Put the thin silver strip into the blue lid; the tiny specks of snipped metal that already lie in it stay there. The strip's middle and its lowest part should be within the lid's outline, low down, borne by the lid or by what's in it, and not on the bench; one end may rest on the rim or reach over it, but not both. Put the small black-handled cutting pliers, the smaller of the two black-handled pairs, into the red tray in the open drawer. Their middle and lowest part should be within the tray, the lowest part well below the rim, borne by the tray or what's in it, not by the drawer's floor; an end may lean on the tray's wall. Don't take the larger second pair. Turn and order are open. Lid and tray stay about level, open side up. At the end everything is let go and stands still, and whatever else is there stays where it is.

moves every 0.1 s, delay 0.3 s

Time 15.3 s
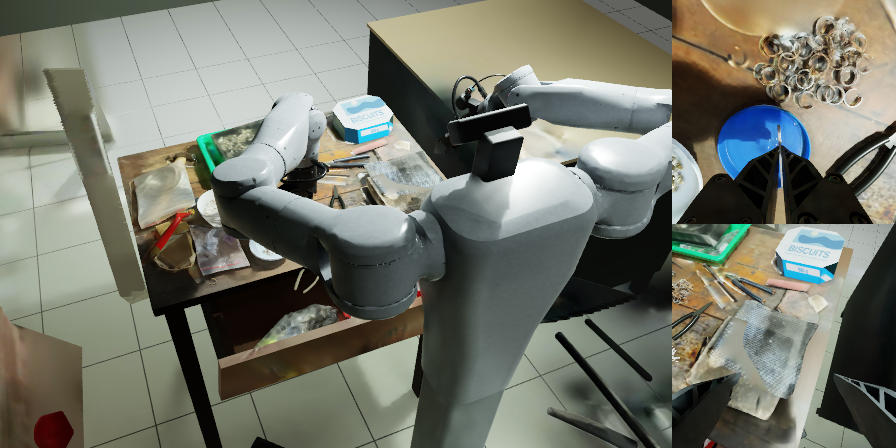C543 R560709539459579545575501566078e654647472 L478739515500600499572500569001e459661441

L495510497
L497510498
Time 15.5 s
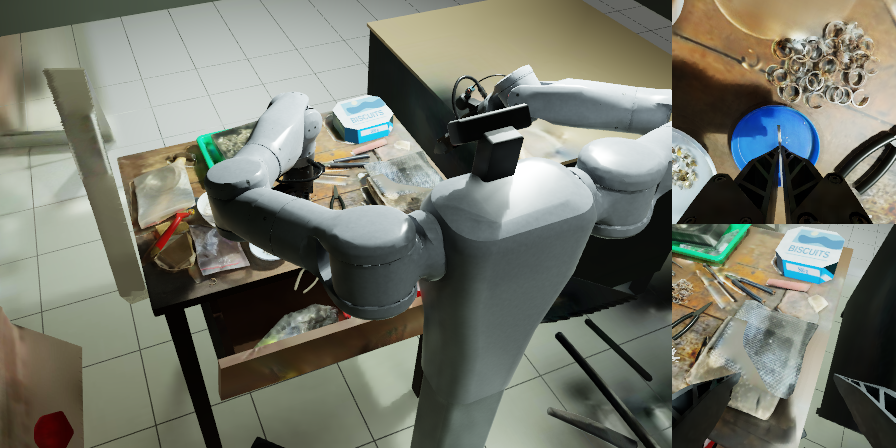C543 R560709539459579545575501566078e654647472 L476738513500600500572500570001e457660439

L498507499
L499505500
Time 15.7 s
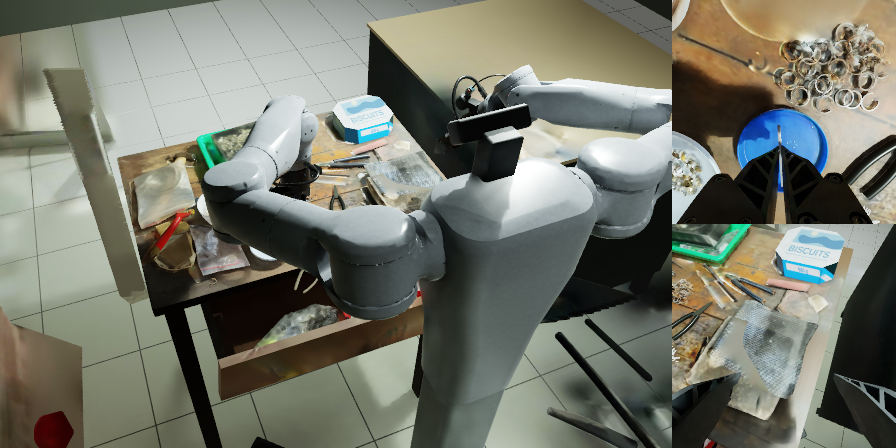C543 R560709539459579545575501566078e654647472 L474740513500600500572500570001e457661438

L499502501
hold
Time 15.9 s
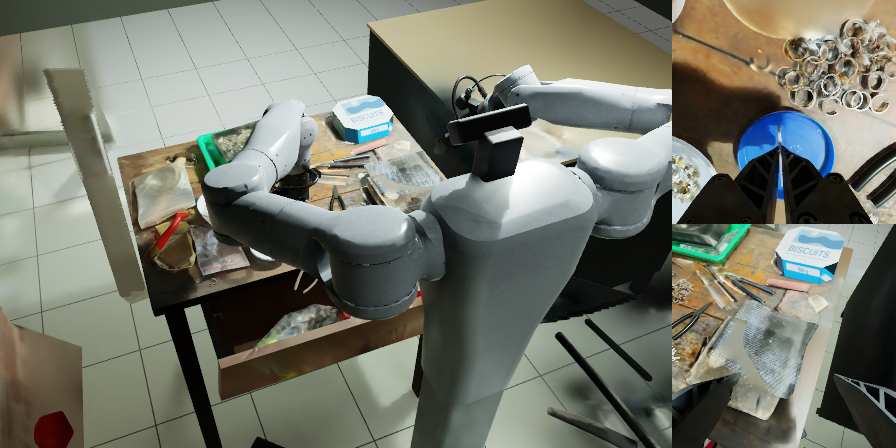C543 R560709539459579545575501566078e654647472 L474742512500600500572500570001e457662438

hold
hold
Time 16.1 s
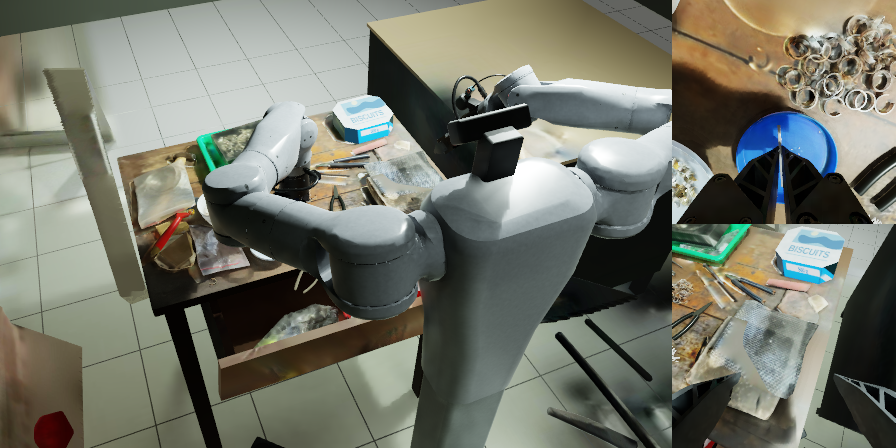C543 R560709539459579545575501566078e654647472 L474743512500600500572500570001e457662438

L499499500501500500540
L500498500501499500540
